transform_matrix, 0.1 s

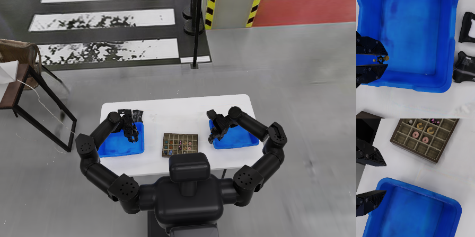R 395 -234 146, 0 0 -100, 34 -94 0, 50. L 452 305 107, -1 1 -100, 11 -99 -1, 17. Camera -160 44 1437, 50 -3 -87, -7 -100 0
right matrix: 0.939 0.344 0.000 0.395 0.344 -0.939 -0.003 -0.234 -0.001 0.003 -1.000 0.146; gripper: 0.050
left matrix: 0.994 0.111 -0.008 0.452 0.111 -0.994 0.014 0.305 -0.007 -0.014 -1.000 0.107; gripper: 0.017

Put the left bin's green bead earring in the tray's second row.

right matrix: 0.939 0.343 0.004 0.392 0.343 -0.939 -0.004 -0.254 0.003 0.006 -1.000 0.152; gripper: 0.051
left matrix: 0.994 0.111 -0.002 0.454 0.111 -0.994 0.009 0.303 -0.001 -0.009 -1.000 0.111; gripper: 0.010
